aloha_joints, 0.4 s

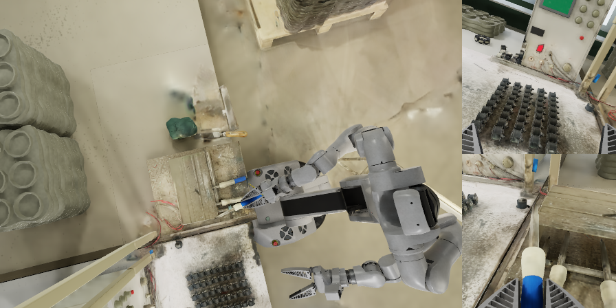R joints -98 -12 -10 -159 16 -71 -13, 454 -107 106, 82 21 -54, 25 -97 0, 23. L joints 141 -18 -8 -168 -16 30 -12, 364 253 184, 95 -1 -33, 10 -94 32, 119. Camera 523 -195 1444, -4 -11 -99, -97 23 2
[2.453, -0.307, -0.147, -2.927, -0.285, 0.521, -0.213, 0.99, -1.707, -0.210, -0.175, -2.769, 0.287, -1.244, -0.221, 0.19]

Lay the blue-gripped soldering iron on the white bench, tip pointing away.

[2.453, -0.307, -0.147, -2.927, -0.285, 0.521, -0.213, 0.99, -1.628, -0.157, -0.354, -2.682, 0.229, -1.224, -0.337, 0.00]
